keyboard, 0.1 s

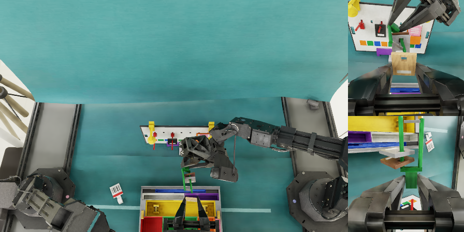R 23 830 225, -58 76 -29, -80 -60 2, 15. L 33 845 124, 6 20 98, 99 -9 -4, 29. Camera 1031, -2 91 42, 100 2 0

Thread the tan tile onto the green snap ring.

R> x15 L> x11
